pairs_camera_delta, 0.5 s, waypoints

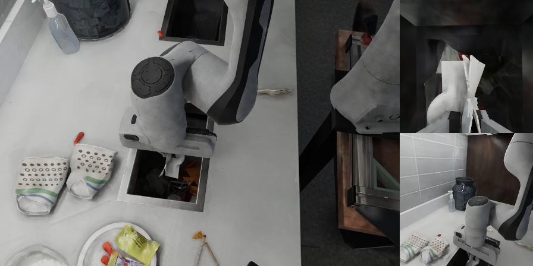R -67 47 727, 2 47 88, -99 -12 9, 8. Camera 667, 0 -47 -88

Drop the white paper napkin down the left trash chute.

position x=-2 y=-3 z=-6 rotation rx=+0.2 ry=-1.4 rz=-0.1 grip=-4
